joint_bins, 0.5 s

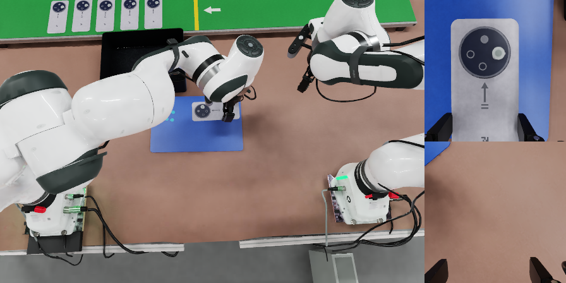R joints 13 -23 17 -159 10 136 -32, 320 -346 179, 0 0 -100, 81 -59 0, 90. L joints -98 41 36 -94 -23 120 -145, 259 -67 102, -2 13 -99, 100 1 -2, 74. Camera -158 -8 1029, 31 -1 -95, -4 -100 0

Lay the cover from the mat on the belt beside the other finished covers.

128 128 128 128 128 128 128 255 130 126 125 128 131 129 126 171
